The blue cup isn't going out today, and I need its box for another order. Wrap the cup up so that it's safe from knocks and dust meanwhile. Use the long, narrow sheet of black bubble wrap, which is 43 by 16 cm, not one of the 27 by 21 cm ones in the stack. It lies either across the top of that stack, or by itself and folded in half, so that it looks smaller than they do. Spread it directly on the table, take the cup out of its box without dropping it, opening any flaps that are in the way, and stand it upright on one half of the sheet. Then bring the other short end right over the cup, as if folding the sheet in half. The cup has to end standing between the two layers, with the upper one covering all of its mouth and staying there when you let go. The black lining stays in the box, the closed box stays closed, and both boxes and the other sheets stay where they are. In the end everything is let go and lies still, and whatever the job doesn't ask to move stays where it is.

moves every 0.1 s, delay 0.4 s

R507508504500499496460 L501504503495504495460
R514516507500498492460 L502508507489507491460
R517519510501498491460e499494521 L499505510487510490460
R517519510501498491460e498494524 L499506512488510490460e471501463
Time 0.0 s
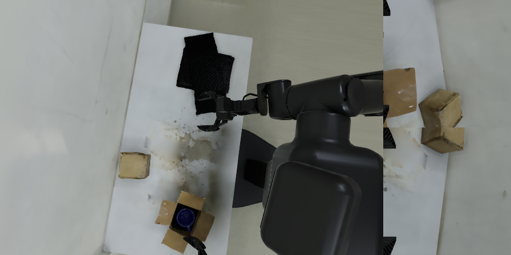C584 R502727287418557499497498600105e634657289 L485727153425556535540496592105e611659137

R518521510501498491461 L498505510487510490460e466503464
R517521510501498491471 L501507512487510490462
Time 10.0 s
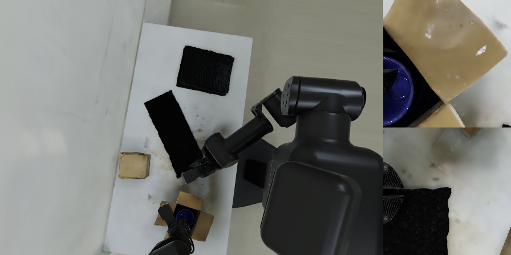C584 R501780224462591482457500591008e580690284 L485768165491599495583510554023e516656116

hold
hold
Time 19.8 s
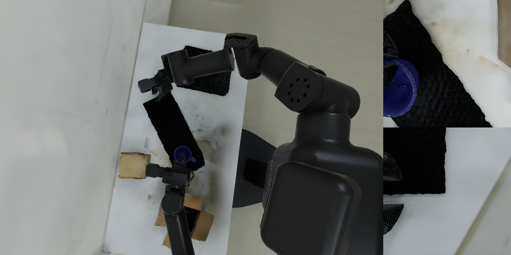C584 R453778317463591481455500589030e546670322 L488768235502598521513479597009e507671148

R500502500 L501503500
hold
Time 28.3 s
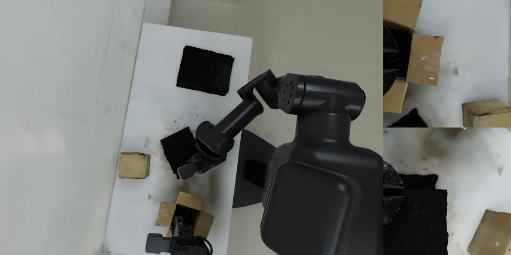C584 R497762230462591481455500589017e570687300 L485726177474596504514500599022e528637099

hold
hold
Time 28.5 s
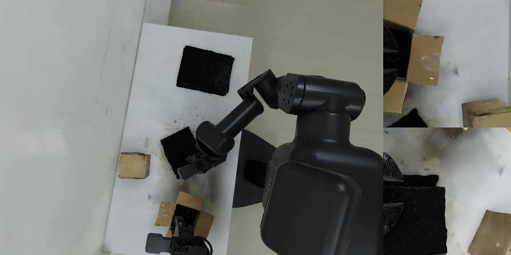C584 R497762230462591481455500589029e570687300 L485726177474596504514500599022e528637099

R499477501
R500455501
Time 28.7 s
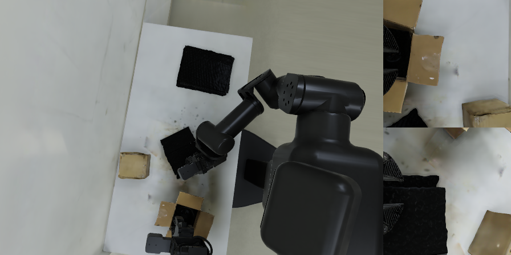C584 R498762230462591481455500589030e571687300 L485726177474596504514500599022e528637099

R495442498
R496443498
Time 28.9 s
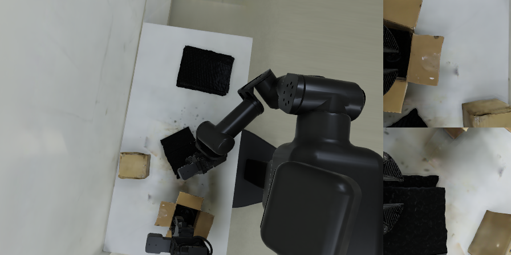C584 R497762230462591481455500589030e571687300 L485726177474596504514500599022e528637099

R496465499e496503485
R496488499e494499502
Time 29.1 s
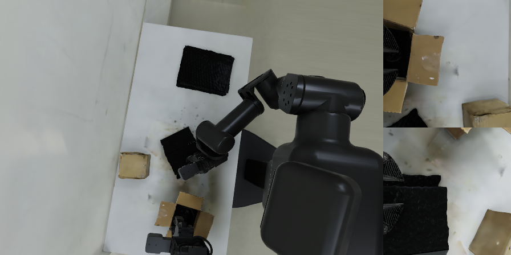C584 R498754230463591482455499589030e571688298 L485726177474596504514500599022e528637099

R498501504
hold
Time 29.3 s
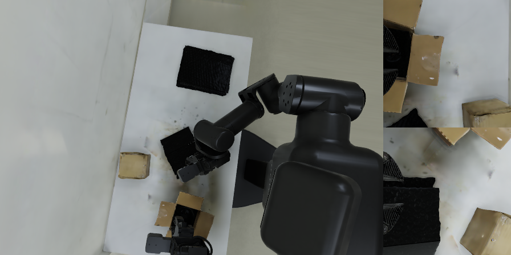C584 R498745230463591482454499589030e572689295 L485726177474596504514500599022e528637099

hold
hold
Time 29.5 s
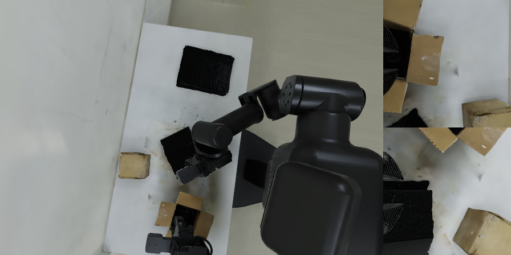C584 R498739230462591481455500589030e572689292 L485726177474596504514500599022e528637099

hold
hold
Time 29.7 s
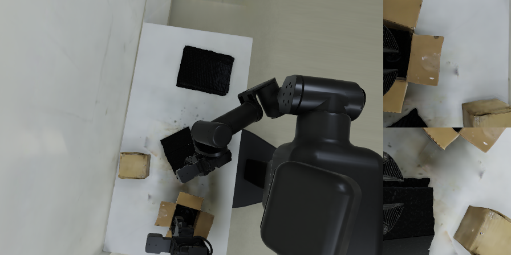C584 R497739230462591481455500589030e571689292 L485726177474596504514500599022e528637099

hold
hold
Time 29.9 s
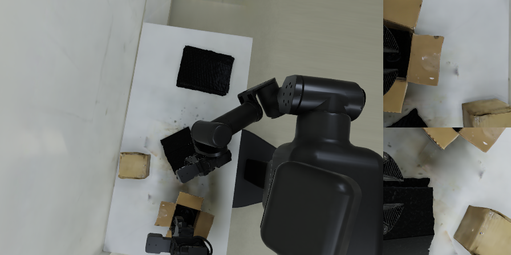C584 R497739230462591481455500589030e571689292 L485726177474596504514500599022e528637099

hold
hold
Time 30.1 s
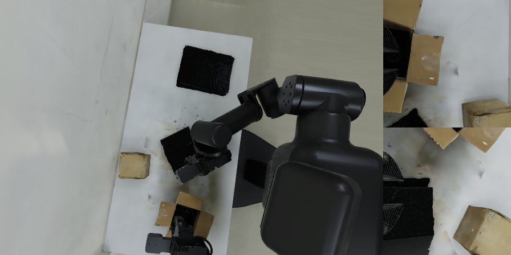C584 R497739230462591481455500589030e571689292 L485726177474596504514500599022e528637099

hold
hold
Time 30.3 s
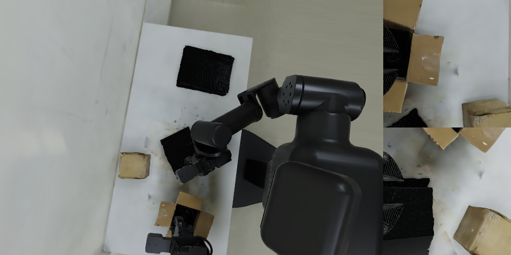C584 R497739230462591481455500589030e571689292 L485726177474596504514500599022e528637099

hold
hold
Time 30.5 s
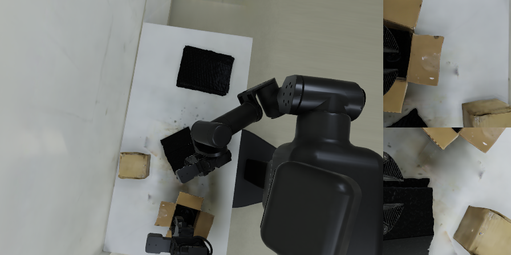C584 R497739230462591481455500589030e571689292 L485726177474596504514500599022e528637099

hold
hold
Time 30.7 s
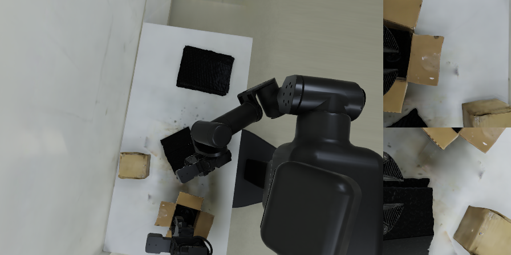C584 R497739230462591481455500589030e571689292 L485726177474596504514500599022e528637099

done
